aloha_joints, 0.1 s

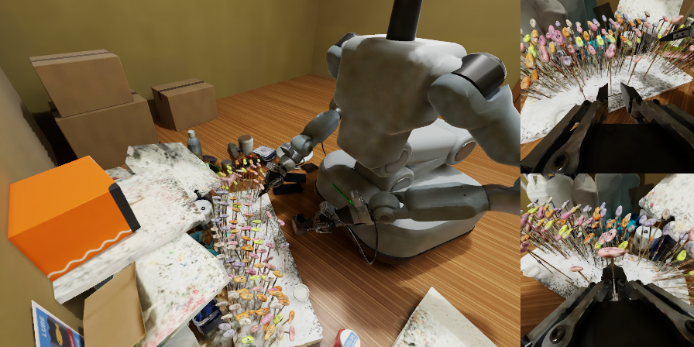R joints -98 67 17 114 12 -15 3, 366 -145 210, 80 25 -54, 31 -95 0, 3. L joints 100 -55 0 -112 -12 0 -13, 288 72 204, 78 -41 -47, -47 -88 0, 22. Camera 642 532 890, -30 -73 -61, -92 38 0
[1.748, -0.955, -0.008, -1.963, -0.212, 0.003, -0.228, 0.22, -1.709, 1.168, 0.297, 1.991, 0.202, -0.270, 0.048, 0.03]

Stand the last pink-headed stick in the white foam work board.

[1.748, -0.955, -0.008, -1.963, -0.212, 0.003, -0.228, 0.22, -1.693, 1.176, 0.285, 1.940, 0.196, -0.237, 0.042, 0.00]
